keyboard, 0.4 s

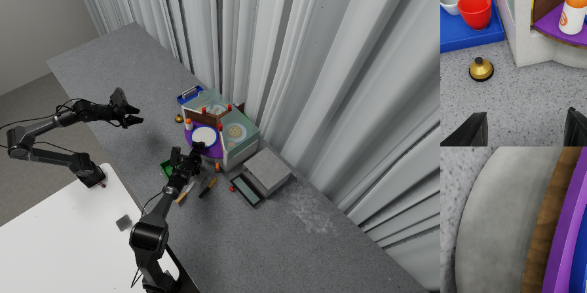R -90 991 594, 25 60 76, 20 -80 57, 93. L -346 857 701, 73 59 34, 42 1 -91, 49. Camera 1065, 0 84 54, 100 0 0

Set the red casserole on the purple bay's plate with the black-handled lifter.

R> r1 L> z2
